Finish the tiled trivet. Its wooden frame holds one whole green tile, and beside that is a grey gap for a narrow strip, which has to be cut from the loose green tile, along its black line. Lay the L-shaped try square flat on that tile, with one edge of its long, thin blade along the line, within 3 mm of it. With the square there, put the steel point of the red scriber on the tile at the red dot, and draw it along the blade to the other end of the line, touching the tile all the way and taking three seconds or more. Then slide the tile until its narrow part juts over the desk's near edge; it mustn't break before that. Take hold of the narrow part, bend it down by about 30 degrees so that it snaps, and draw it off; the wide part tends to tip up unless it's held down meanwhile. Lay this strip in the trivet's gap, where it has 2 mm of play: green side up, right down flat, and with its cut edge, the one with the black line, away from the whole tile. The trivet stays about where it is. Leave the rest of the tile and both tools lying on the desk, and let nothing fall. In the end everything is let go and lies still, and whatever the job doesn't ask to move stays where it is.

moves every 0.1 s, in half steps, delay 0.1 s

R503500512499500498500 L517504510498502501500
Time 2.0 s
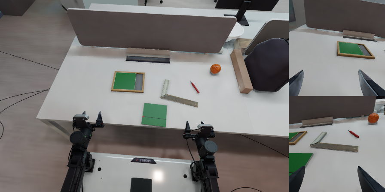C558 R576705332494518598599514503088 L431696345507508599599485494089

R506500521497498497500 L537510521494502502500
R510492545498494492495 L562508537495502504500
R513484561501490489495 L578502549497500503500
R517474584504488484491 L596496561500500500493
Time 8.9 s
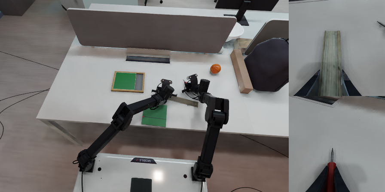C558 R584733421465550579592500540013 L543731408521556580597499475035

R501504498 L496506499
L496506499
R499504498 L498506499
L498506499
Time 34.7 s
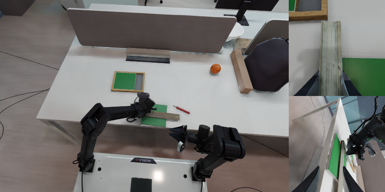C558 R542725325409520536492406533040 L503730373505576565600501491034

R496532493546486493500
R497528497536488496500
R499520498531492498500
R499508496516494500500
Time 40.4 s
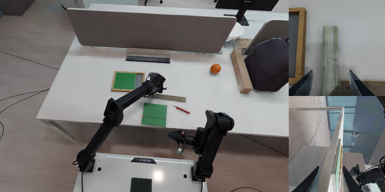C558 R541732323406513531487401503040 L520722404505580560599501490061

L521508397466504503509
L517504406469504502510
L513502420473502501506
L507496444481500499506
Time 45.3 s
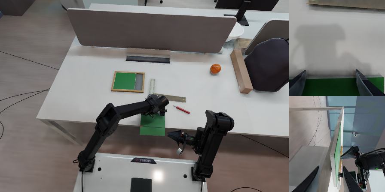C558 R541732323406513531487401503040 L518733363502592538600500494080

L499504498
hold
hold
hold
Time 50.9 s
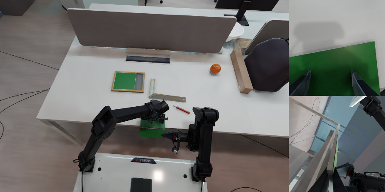C558 R532737323401508513486413454009 L519731351507595531597500476066

R501490504515498502491 L498508507
R502488499509496504491 L498508507
R502488499509496504491 L497508505
R502490499507496504491 L497508505
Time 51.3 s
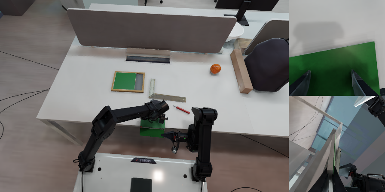C558 R532738324402510516484414451009 L519731351508595531597500476066

R502490499507496504491 L497508505
R499490498507496504491 L497508503
R499492498505496503491 L496508501
R499496498 L498506499
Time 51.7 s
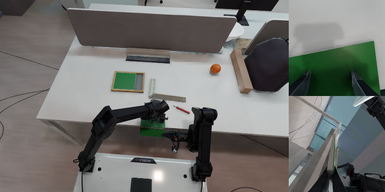C558 R532737324401508515486416448009 L520731352508595532597500476066

L498506499
L496506499
L496508499
L496506499
L496506499
R500496492494498500491 L496506499
R500492484488494501491 L498506499
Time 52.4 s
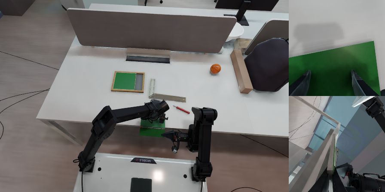C558 R532737324401507514486416448009 L520731352508595532597500476066

R499490480480494501491 L498506499
R496490478476494503491 L496506499
R491474484463498502491 L496508499
R489460491452500501491 L496506499
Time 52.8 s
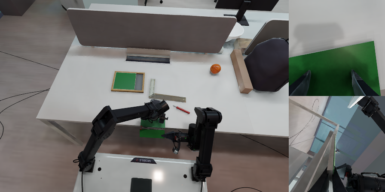C558 R532734322401508511488411456009 L520731352508595532597500476066

R488454495444502501491 L494486502
R489458499439504498491 L493466504
R482464501448506498491 L488430508
R474472503453508496491 L492396515
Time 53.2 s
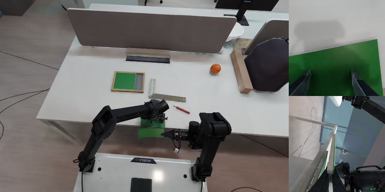C558 R530724320401509508489402482009 L518730351505595529597502476066

R447476513469516494491 L490386517505496496500
R427476522481524493491 L483394515507492496500
R402476537490536494491 L466422512510482499500
R392480551493546498491 L457438510513476501500
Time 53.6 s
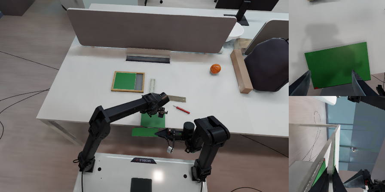C558 R518720321402515512485401499009 L516715354505595530597502478066

R392488561497556503491 L439456513519462501500
R402496567500562508491 L425470513526450503500
R413498570501564512491 L402478515532434504505
R420496570504564515491 L390480516538424504505
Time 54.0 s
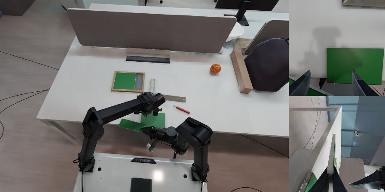C558 R497720328409516539484401504009 L503711354492592538600508501067

R432496562504558515491 L386480515542420503506
R443498555504552515491 L386480515543420505500
R462496544504542513491 L402480513538430504500
R478494531503532510491 L414480511534440503500
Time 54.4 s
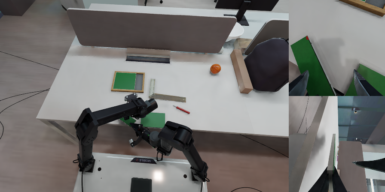C558 R483722337424510564491400504009 L483712355466582547588509547073

R493492521502520508491 L434484508527454501500
R502492514500512506491 L447488504523464500500
R507494509499508504491 L468500498516478500500
R504492507499506504491 L482510497515488500500
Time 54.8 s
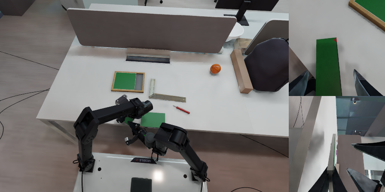C558 R480722340430507571493400504009 L471713354452575545572505569073

R504492507501506504491 L493512498512494499500
R504492507501506504491 L500510500510498497500
R504492505501504504491 L501500504508500498500
R501494504 L502490506508500500500
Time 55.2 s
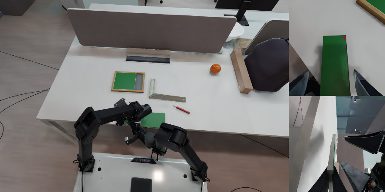C558 R481722340431507572494400504009 L469718352450574545570503572073

R501494502 L502486508508500500500
L500484506508500500500
L500484508506500500500
L500484508506500500500
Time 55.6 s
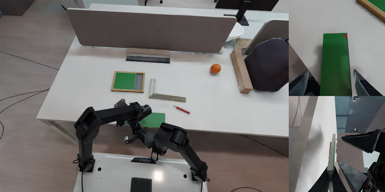C558 R481721340431507572495400504009 L469718352450574545570503572073

L500484506
L499490502
L501492502
hold
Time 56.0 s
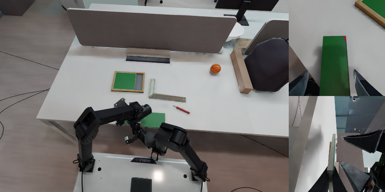C558 R481721340431506572495400504009 L469717353450573547570501572073

hold
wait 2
L501506504
L504514505
L504518507501500498500
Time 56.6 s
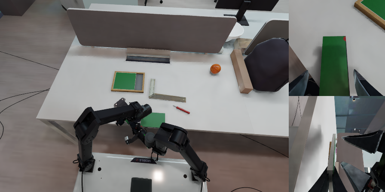C558 R481721341431506572495400504009 L470717353451573547570501572073

L502522506
L499520504
L501520502
L500520500498500501493
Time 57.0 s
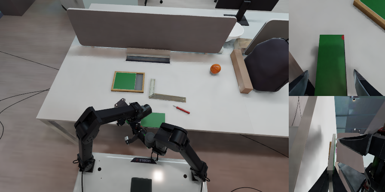C558 R481721341431506572495400504009 L470719354452573548569499572073

L498518501498500501493
L498514501498500501495
L498510501
L499510498
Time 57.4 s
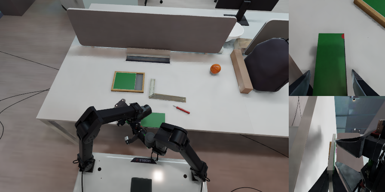C558 R481721341431506572495400504009 L470721354452573548569498572067

L498508499
L499506498
hold
hold
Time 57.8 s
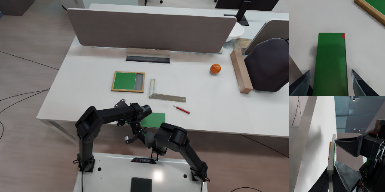C558 R481721341431506572495400504009 L470721354451573548569499572067

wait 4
L502502499
hold
L502502499500500500492
L500500500500500500492
L500500500500500500495
hold
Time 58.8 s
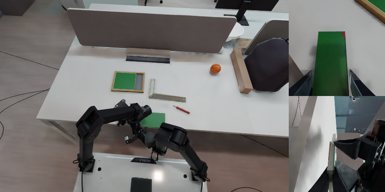C558 R481721341431506572495400504009 L470722354451573547569500572059

hold
hold
L500500500500500500494
L500500500500500500494
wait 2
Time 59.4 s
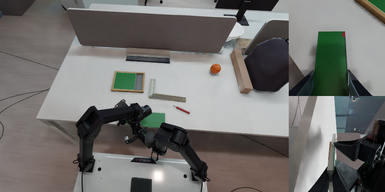C558 R481721341431506572495400504009 L470722354451573547569500572054

hold
hold
L500500500500500500494
L500500500500500500494
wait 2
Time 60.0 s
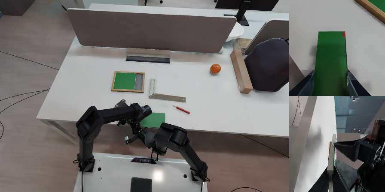C558 R481721341431506572495400504009 L470722354451573547569500572052

hold
L500500500500500500485
hold
hold
hold
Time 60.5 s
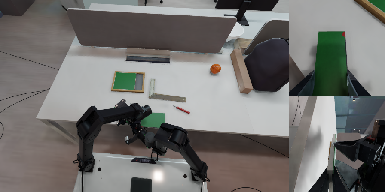C558 R481721341431506572495400504009 L470722354451573547569500572052

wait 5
R500502500500500500531
R500502500500500500531
R500502500500500500525
R500504500499500498507
R500504500
